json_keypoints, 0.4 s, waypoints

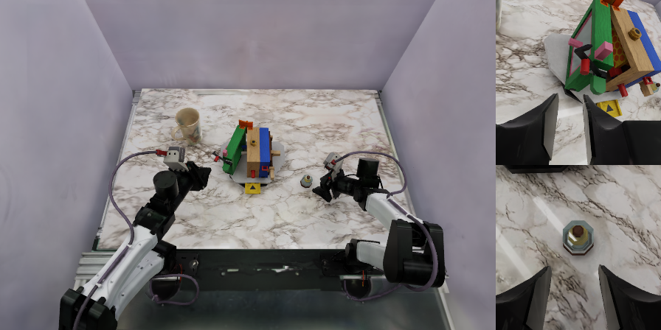R 269 -220 55, 52 69 -51, 80 -61 0, 53. L 268 181 170, 90 -37 -23, -24 -86 44, 26. Camera -162 46 951, 50 -1 -87, -1 -100 1
{"right": {"points": [205.9, -302.7, 116.3, 239.5, -198.4, 55.4, 297.7, -242.6, 55.6]}, "left": {"points": [159.7, 225.8, 197.8, 261.9, 161.1, 180.2, 273.2, 201.3, 159.8]}}

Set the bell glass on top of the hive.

{"right": {"points": [206.1, -302.7, 116.5, 239.5, -198.2, 55.6, 298.1, -242.7, 55.8]}, "left": {"points": [159.1, 226.7, 190.2, 260.4, 161.0, 170.2, 272.1, 202.4, 150.1]}}
